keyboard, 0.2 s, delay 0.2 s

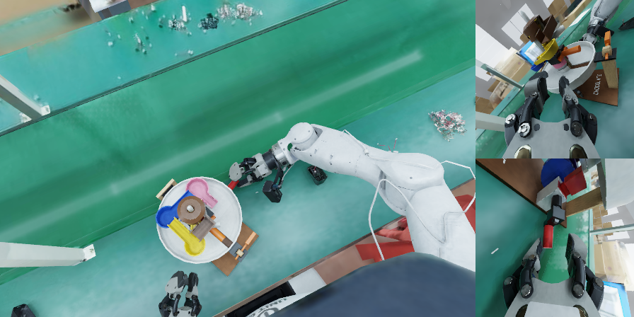R -7 868 228, -85 34 -41, -49 -81 33, 47. L -118 705 -43, 12 4 99, 80 59 -12, 20. Camera 910, 0 95 33, 100 0 0

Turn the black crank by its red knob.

R> d19 r4 w12 x1
